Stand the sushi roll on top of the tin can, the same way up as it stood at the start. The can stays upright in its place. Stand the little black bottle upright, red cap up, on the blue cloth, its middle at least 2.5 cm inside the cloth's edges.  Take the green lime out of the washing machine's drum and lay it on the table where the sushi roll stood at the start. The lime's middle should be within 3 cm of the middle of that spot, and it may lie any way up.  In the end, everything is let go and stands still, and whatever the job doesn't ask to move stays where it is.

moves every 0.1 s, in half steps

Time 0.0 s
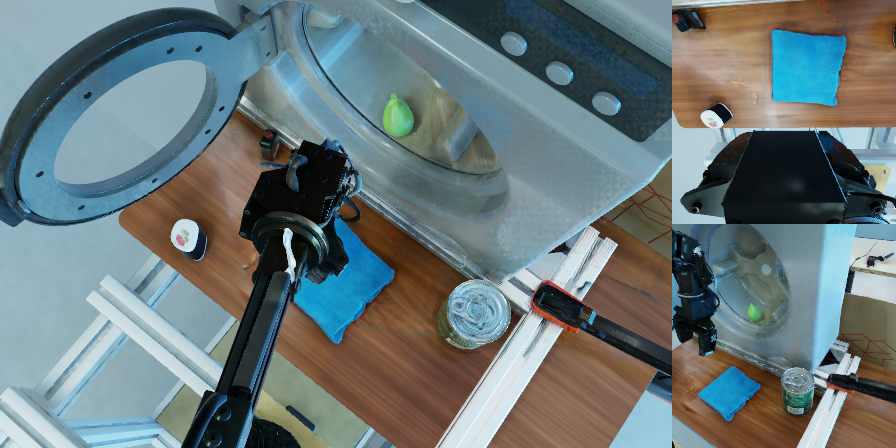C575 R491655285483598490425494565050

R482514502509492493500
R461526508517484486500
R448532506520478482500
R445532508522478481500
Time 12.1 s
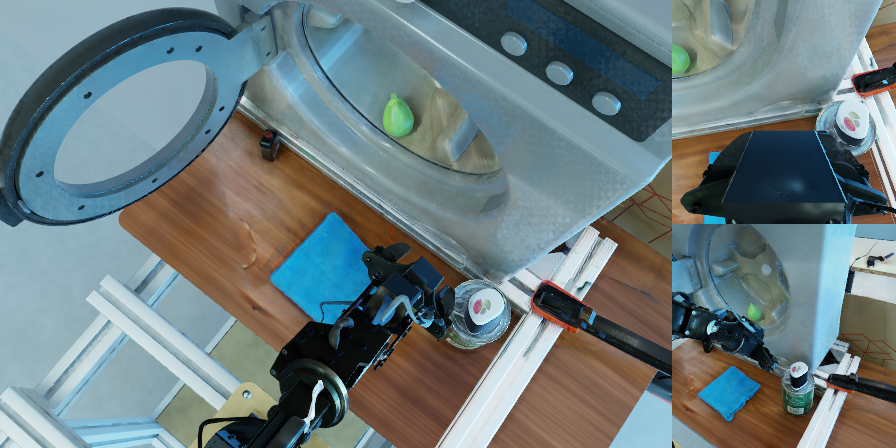C575 R521661282538578550430489570047

R457528531513480494500
R455532529510480497500
R450532538513480494500
R449534534510480497500
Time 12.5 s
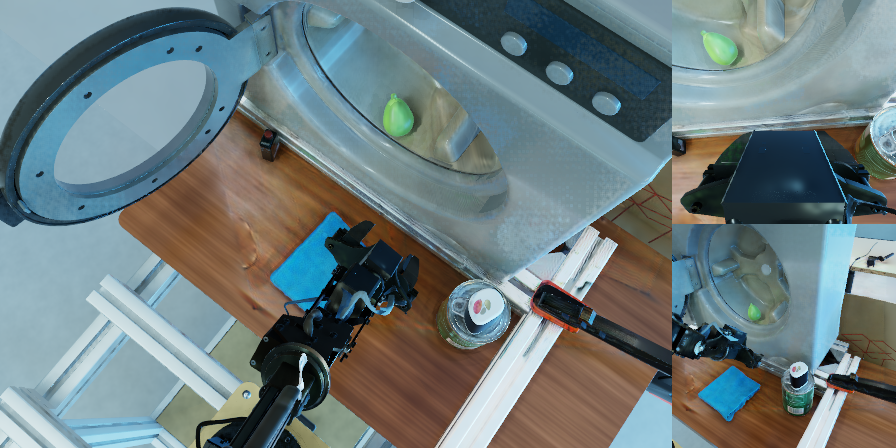C575 R513666290534570563422484560046

R448534536507480493500
R446532540511484491500
R440534541507482491500
R438536539505484487500
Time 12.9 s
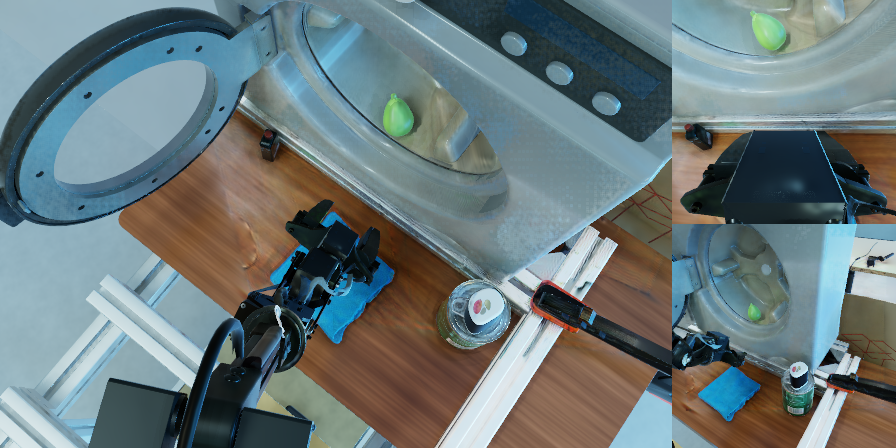C575 R503671298531562572417481552045

R440534541506488481500
R438536543504488479500
R457522529500488486500
R457520527502492486500
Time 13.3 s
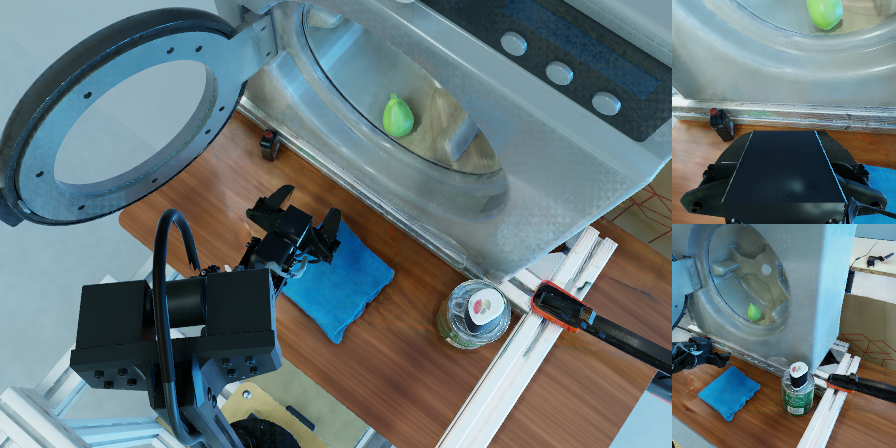C575 R494676305533557576413486548045

R453520533508496481500
R442528539506492479500
R458520523502494486500
R468516520501496488500
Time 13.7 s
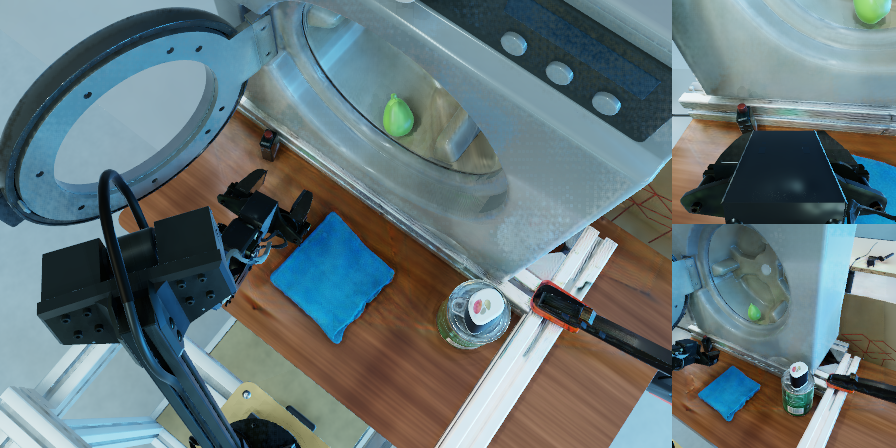C575 R486680311536550579412491547045

R472512519502498486500
R470514519504498485500
R473512515503498488500
R483510510499498490500
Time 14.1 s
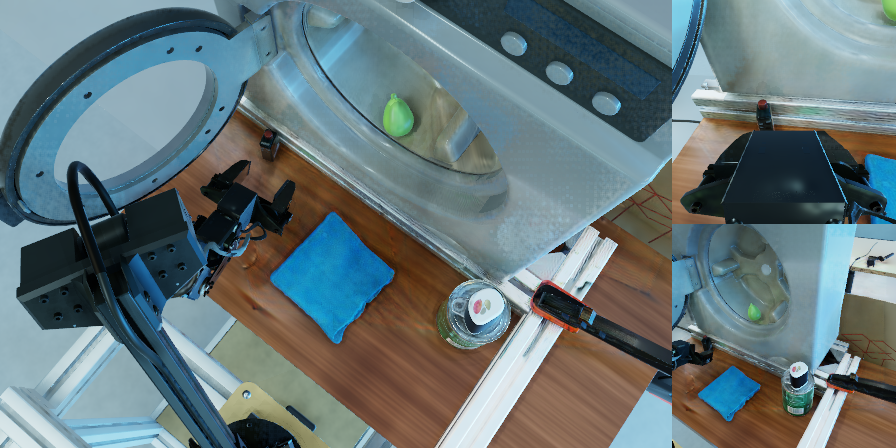C575 R481682314539546580412494546045

R489506509501498492500
R491506509501500492500
R491506507499500490500
R489506507499500490500
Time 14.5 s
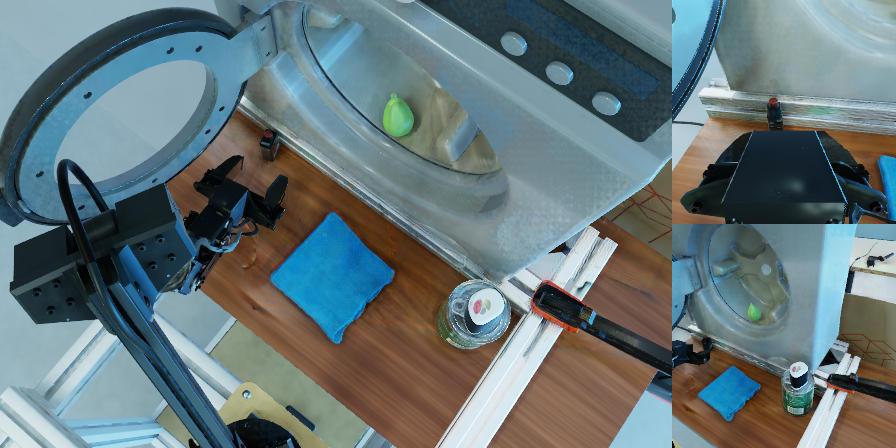C575 R479683316540544581412495546045

R487506509501500492500
R489504507501500492500
R496504502499498492500
R500502500497500494500
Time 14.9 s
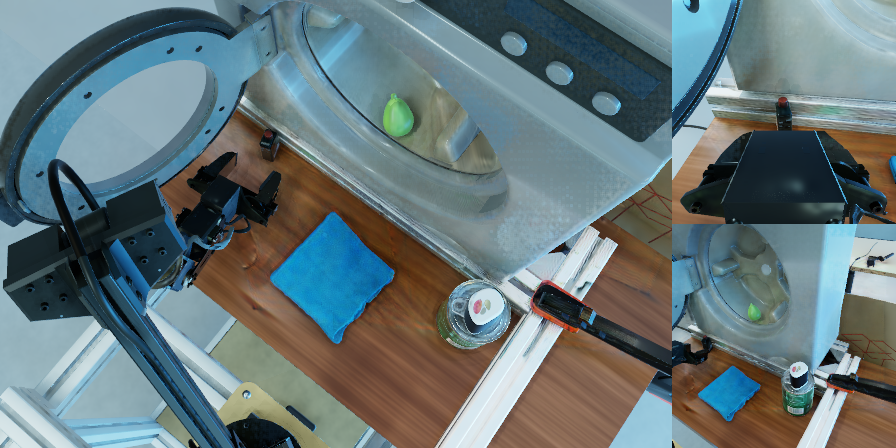C575 R477684317541542581412496546045

R502500500497500494500
R502500500497500494500
R500500500497500494500
hold
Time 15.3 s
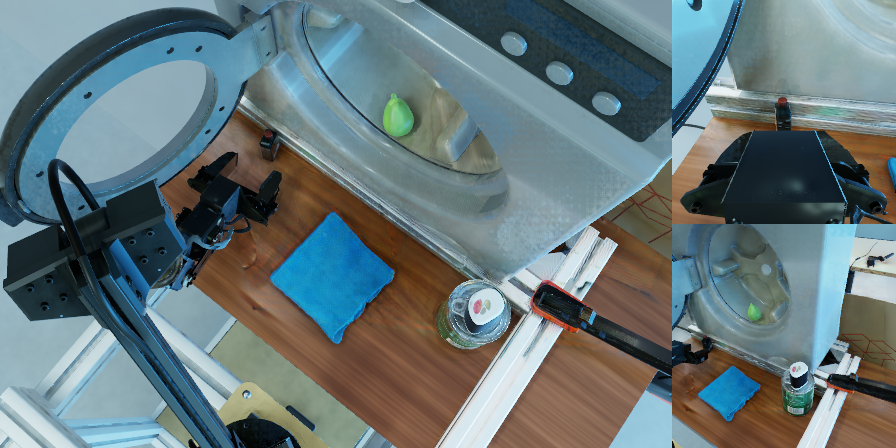C575 R477684317542542581411498546045

hold
hold
hold
R509506513
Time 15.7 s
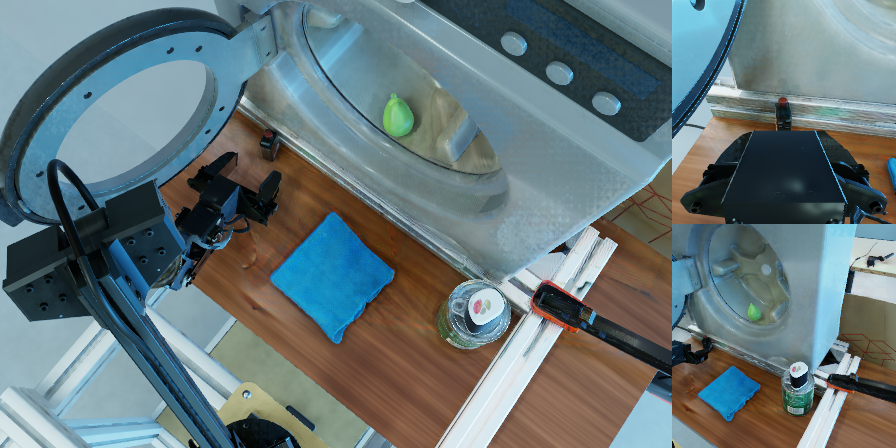C575 R477684318542541581411499546045

R517510522
R517510524
R521508522
R512506515
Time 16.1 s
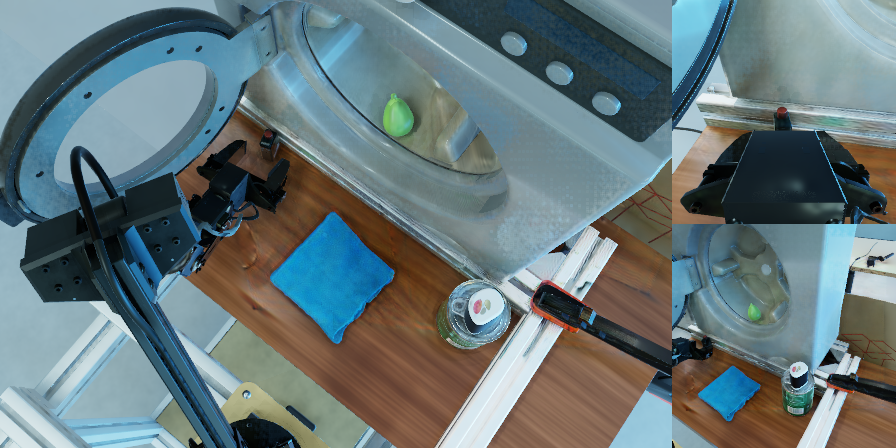C575 R480685322543540581412499547045

R507506513500498500491
R507506513500498500491
R507506513500498500494
R509506513
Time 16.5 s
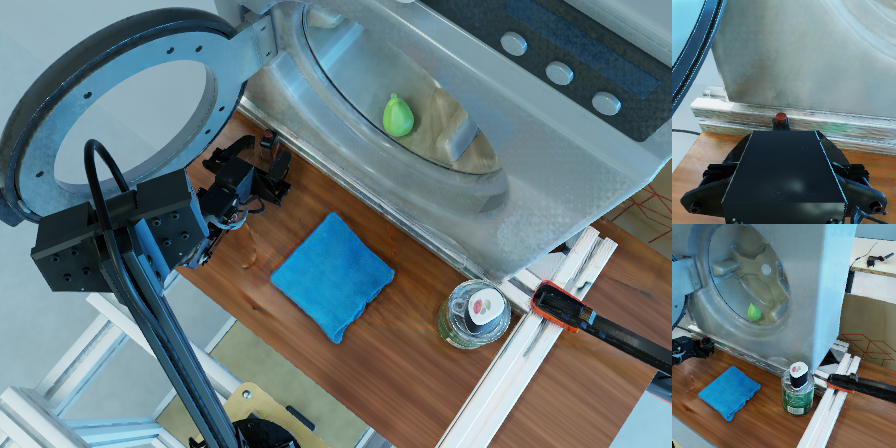C575 R481685324542539582412499547036

R507506513
R507506509
R503504506498498500471
R500504502496498500471
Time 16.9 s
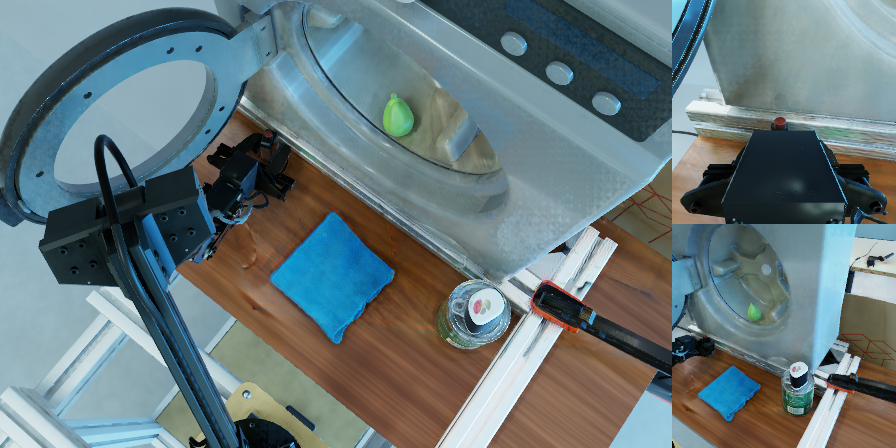C575 R482686326543539582412499547019

R500502502498498500483
R500502500498498500493
R500502500498498502494
R498502500498498502494
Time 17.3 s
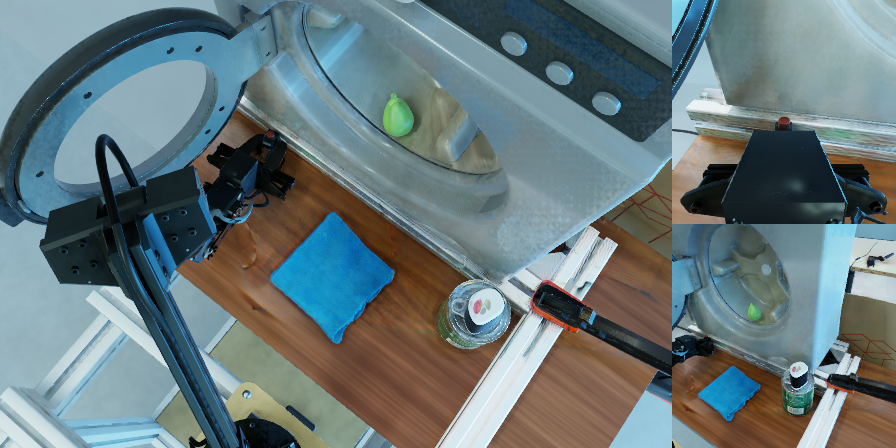C575 R482686326542539582411499546014

hold
hold
hold
hold
R493484477
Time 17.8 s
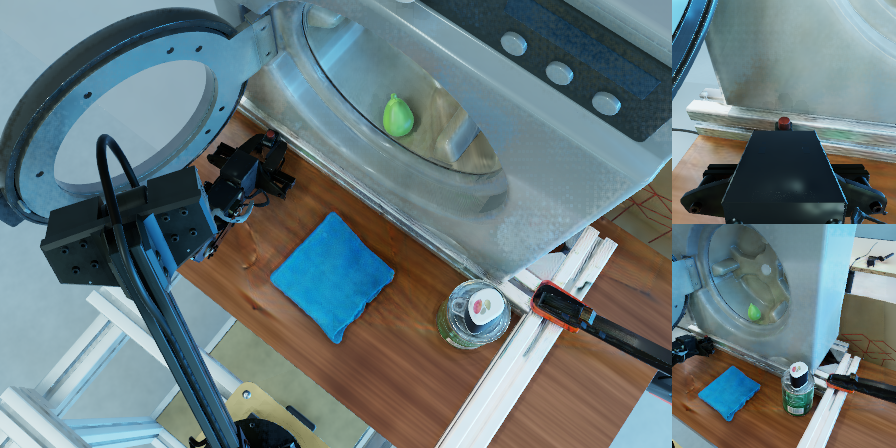C575 R482686326542540582411499546014

R487466451500502500490
R509466437504506500490
R523472439508506499490
R538480440508508499490
